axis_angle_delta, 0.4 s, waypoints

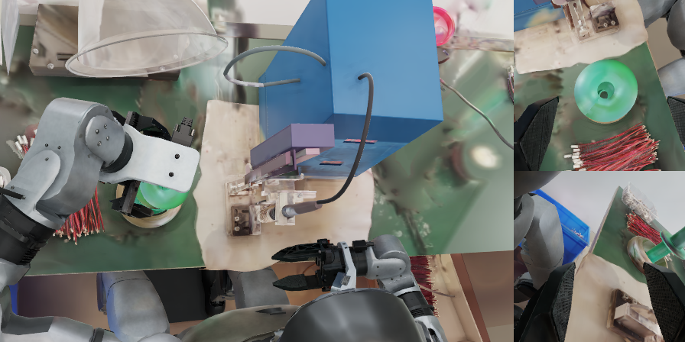R 88 -84 80, -4 97 -24, 79 18 58, 49. L 223 107 200, -18 -53 -83, -94 33 -1, 82. Camera 143 191 852, 13 -31 -94, -7 -95 30

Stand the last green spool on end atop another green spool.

right gripper: 5.0
left position: 0.2 0.1 0.8; rotation: -0.27 0.19 0.94 0.8; gripper: 8.2
